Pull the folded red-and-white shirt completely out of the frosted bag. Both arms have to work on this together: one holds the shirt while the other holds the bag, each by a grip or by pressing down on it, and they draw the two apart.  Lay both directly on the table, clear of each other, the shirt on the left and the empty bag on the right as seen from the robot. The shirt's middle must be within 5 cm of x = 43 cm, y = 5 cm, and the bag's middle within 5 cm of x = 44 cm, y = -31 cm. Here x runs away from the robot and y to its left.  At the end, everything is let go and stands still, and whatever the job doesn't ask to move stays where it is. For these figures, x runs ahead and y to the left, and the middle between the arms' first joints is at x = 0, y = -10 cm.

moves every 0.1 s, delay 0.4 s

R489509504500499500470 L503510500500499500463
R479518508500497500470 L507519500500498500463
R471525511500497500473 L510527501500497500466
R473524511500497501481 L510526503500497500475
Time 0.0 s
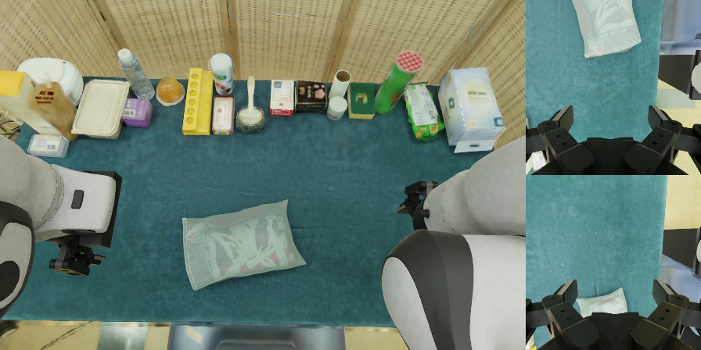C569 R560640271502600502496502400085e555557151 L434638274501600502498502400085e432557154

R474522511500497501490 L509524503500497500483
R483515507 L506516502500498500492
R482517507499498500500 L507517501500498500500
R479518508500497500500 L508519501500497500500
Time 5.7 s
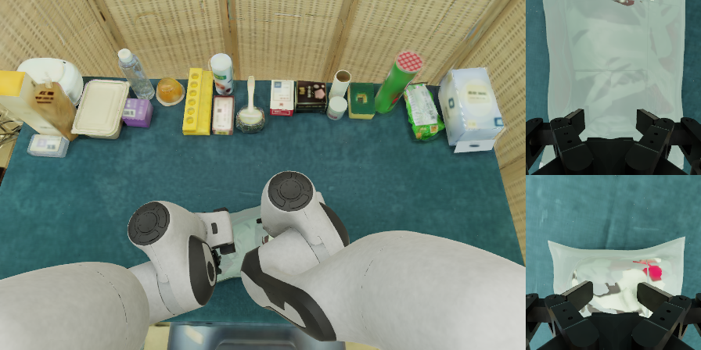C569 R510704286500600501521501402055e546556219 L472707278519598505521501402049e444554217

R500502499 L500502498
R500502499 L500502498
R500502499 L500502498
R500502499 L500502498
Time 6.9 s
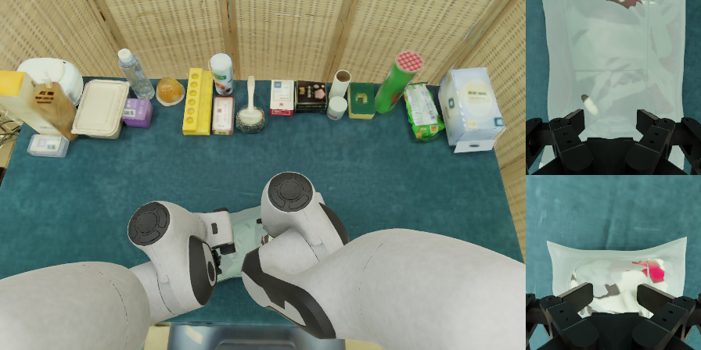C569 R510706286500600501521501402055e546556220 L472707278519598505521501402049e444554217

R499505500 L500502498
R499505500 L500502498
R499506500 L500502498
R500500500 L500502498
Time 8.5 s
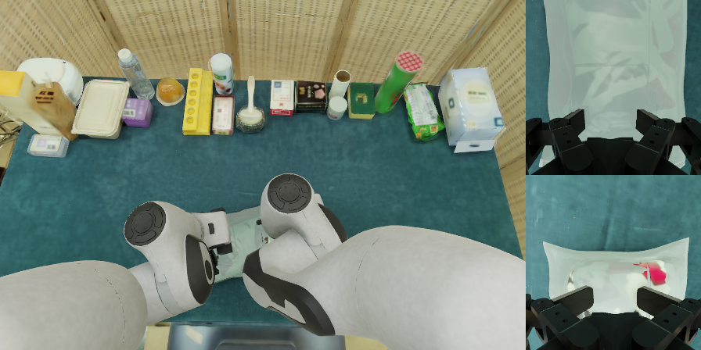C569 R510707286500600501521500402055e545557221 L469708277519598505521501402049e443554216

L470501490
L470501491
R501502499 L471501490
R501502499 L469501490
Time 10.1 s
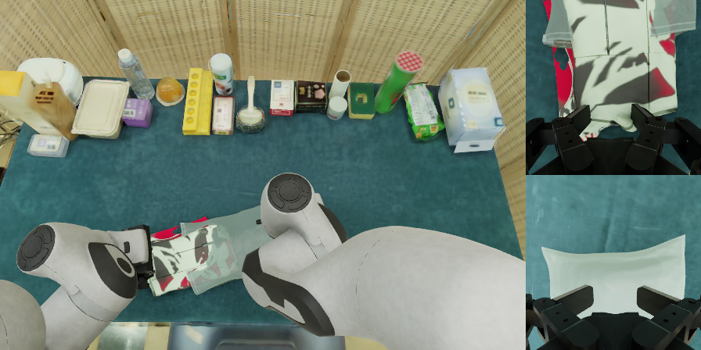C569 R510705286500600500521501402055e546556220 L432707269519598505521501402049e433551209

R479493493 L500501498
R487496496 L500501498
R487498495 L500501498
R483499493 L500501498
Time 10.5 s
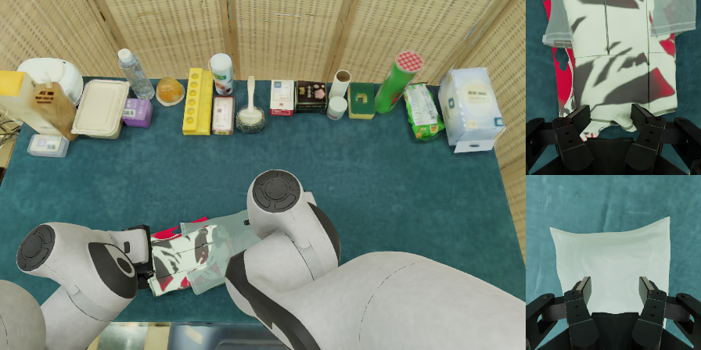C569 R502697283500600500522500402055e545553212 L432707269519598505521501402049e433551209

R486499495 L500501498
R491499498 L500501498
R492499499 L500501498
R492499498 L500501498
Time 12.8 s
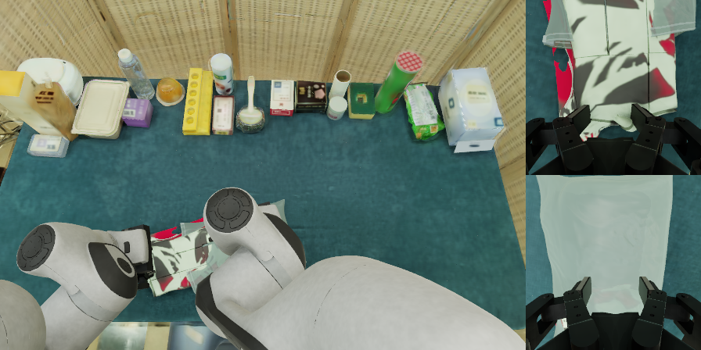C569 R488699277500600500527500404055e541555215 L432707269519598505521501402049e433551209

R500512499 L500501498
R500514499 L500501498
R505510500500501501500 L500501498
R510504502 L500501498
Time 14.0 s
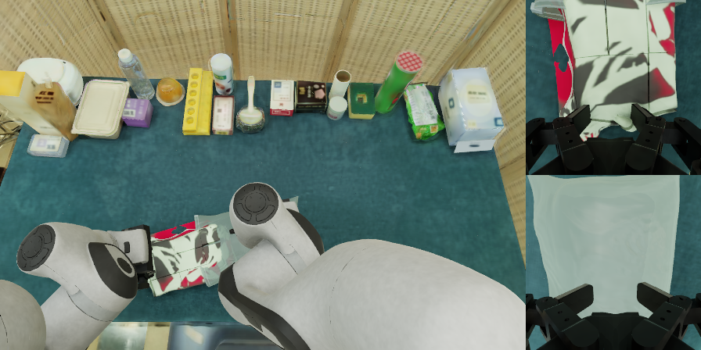C569 R501704281501600500520500402055e543556218 L432707269519598505521501402049e433551210

R524501508500503500500 L504502513499503499500
R523501507500504500500 L505501518500504500500
R522501507500503500500 L504501516
R525501507499503501500 L505501518499503500500
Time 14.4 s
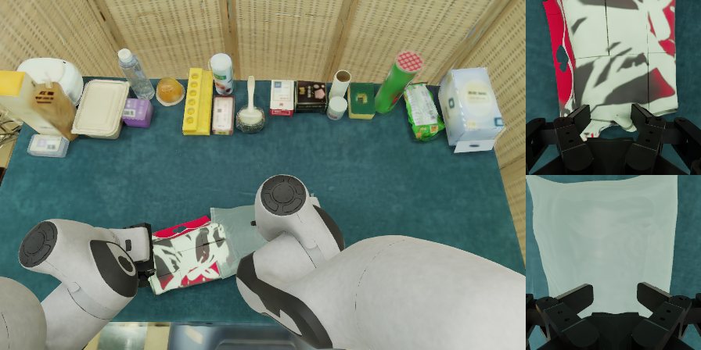C569 R511704285500600500515500401055e546555218 L433707271519598504519500402049e433551211

R525501508499504501500 L507502522499506500500
R522501507 L506501521499504500500
R524501508500503500500 L505502521500503500500
R522502507500504500500 L505502519500505500500
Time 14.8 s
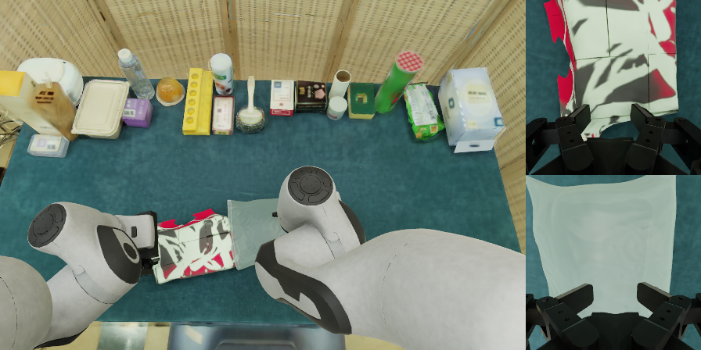C569 R519704288500600500511500401055e549555218 L435707277519598503515501401049e433552214

R522502507500503500500 L505502520500504500500
R521502507500502500500 L505502519499503500500
R514502506500503501500 L504502514499504500500
R518502507500503501500 L505501516500504500500
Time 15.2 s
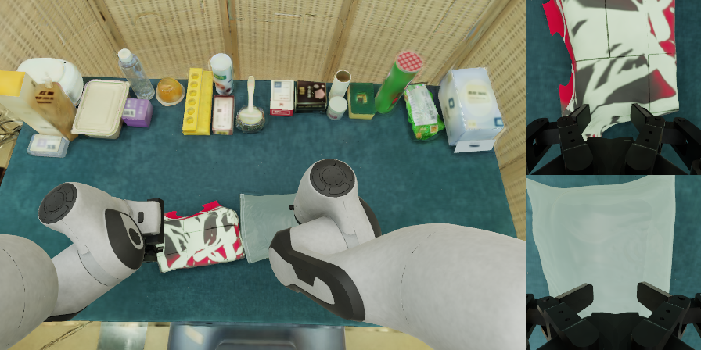C569 R528704291500600500506500400055e551555219 L437707285520598502508500400049e433554219

R517502506 L504502514
R511503503500501500500 L502502509500502501500
R508502503 L501502507
R508502503499502500500 L501502507499502500500
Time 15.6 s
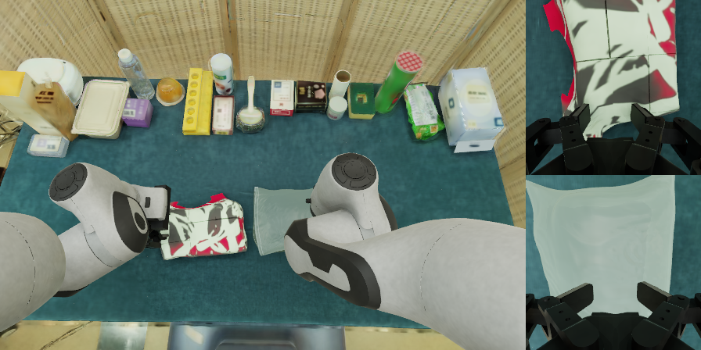C569 R538704294500600500501500400055e553555220 L440707293520598501502500400049e433555223

R508502503 L501502506
R507503503 L501502505
R506503502500501500500 L501503505
R506503502 L501503505500501501500
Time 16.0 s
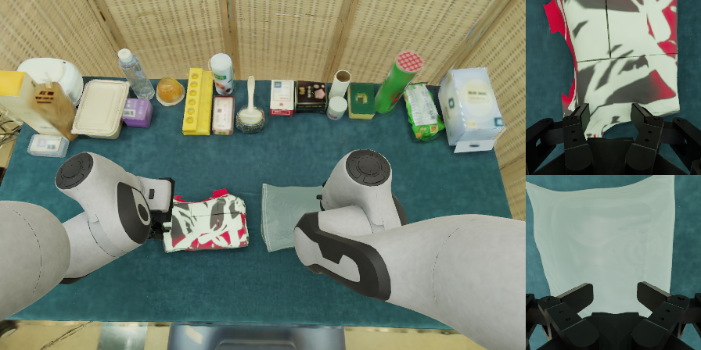C569 R541704296500600500499500400055e554556220 L441707296520598500500500400049e433556225

R504502501 L501503504
R502502500 L501502502
R500502500
R500502500
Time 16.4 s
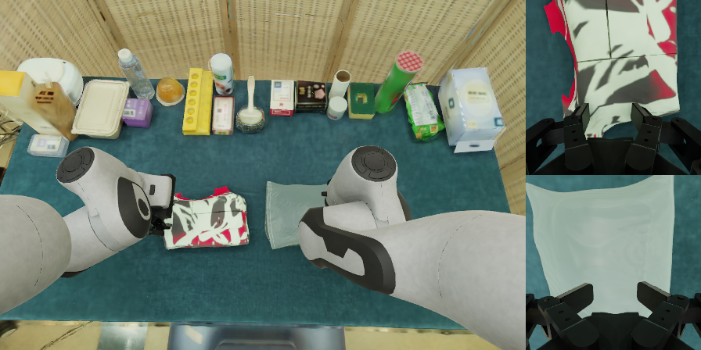C569 R544704296500600500498500400055e555556221 L441707298520598500499500400049e433557226

R500502500
R500502500
R500502500
hold
L500502500
hold
L500502500
R500490500 L499492499500500502500
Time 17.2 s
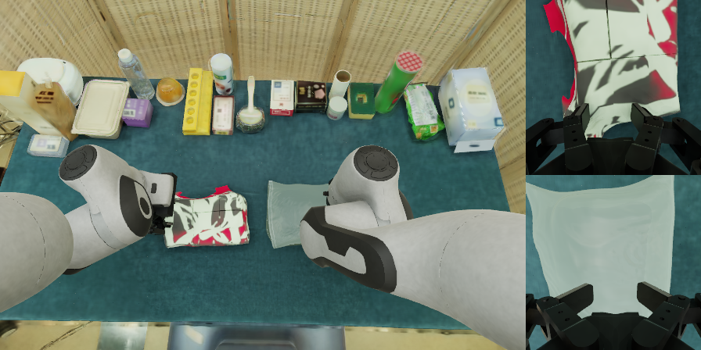C569 R544704297500600500497500400055e555556221 L441707299520598500498500400049e433557226

R500480500 L499481499500500504500
R500462498500500500530 L498464497500500506537
R499453495500500501530 L498454495499500507537
R499450491500500501528 L495452491499500508534
R500454488499500500519 L494454490499500508526
R499456484499500500511 L491458485500500508518
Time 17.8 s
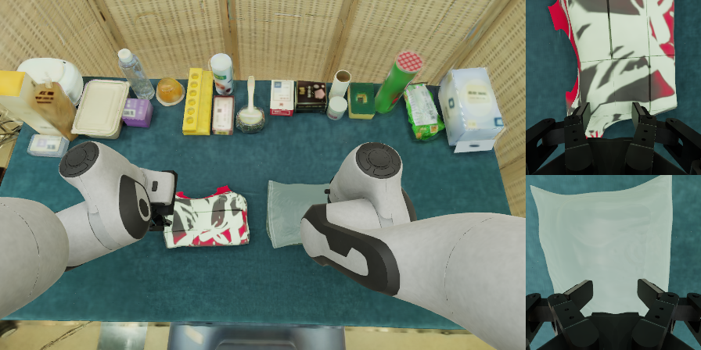C569 R545699297500600500498500400056e555554217 L441703299516599500498501400050e434555222

R498456481 L489459481500500508510
R498474486 L492476486500500505500
R498492493 L497493494
R498504500 L501505501
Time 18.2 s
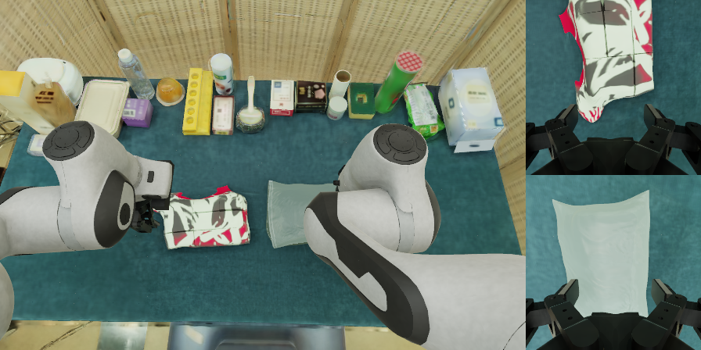C569 R545680295500600500498500400084e554550200 L439683296506600500498500400080e432550204

L501503501
R499496500 L500498500
R499498497
R499501499
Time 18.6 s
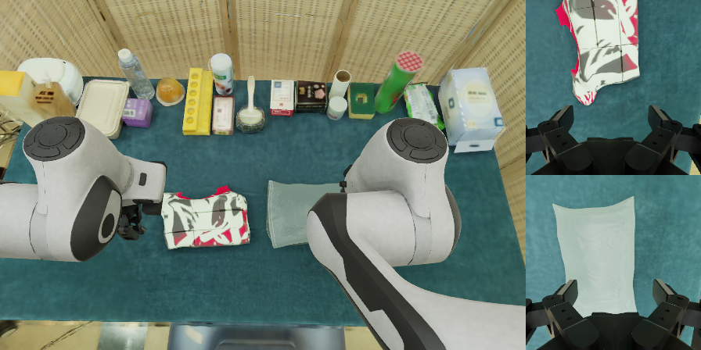C569 R545672290500600500498500400085e553548188 L437675292500600500498500400085e431548193

R500500500
hold
hold
hold
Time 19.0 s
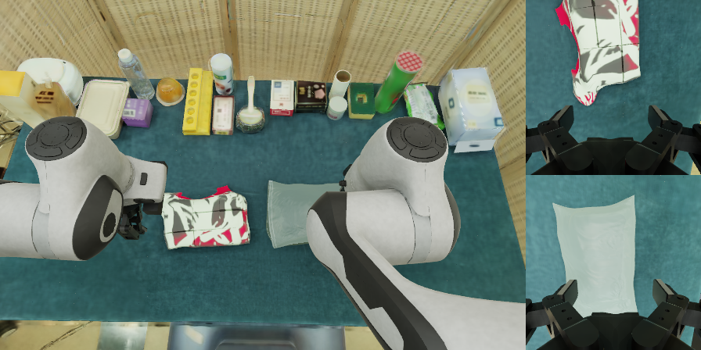C569 R544672290500600500498500400085e553548189 L437675292500600500498500400085e431548193

hold
hold
hold
hold
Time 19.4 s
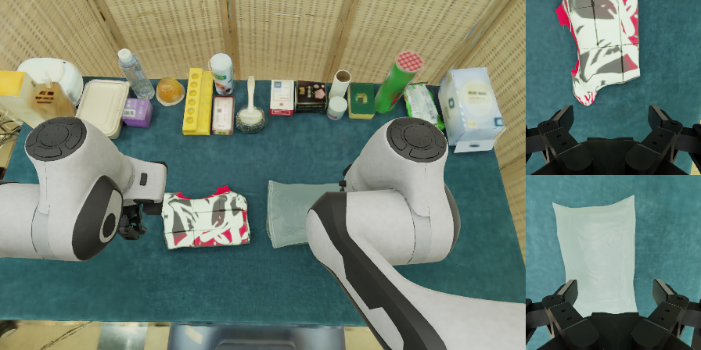C569 R544672291500600500498500400085e553548189 L437675292500600500498500400085e431548193

hold
hold
hold
hold
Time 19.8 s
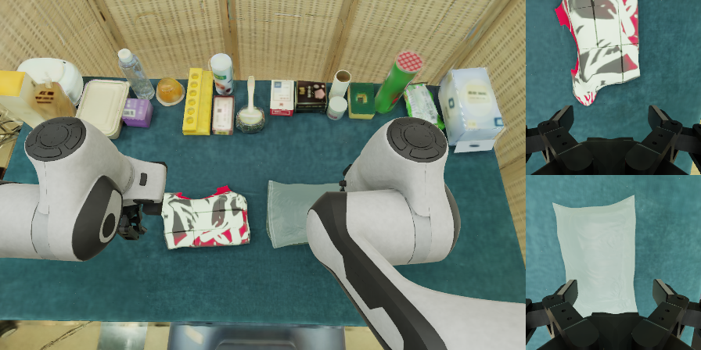C569 R544672291500600500498500400085e553548189 L437675292500600500498500400085e431548193

hold
hold
hold
hold
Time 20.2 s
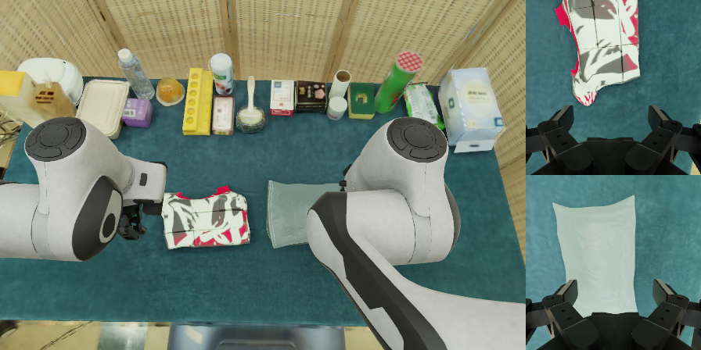C569 R544672291500600500498500400085e553548189 L437675292500600500498500400085e431548193

done
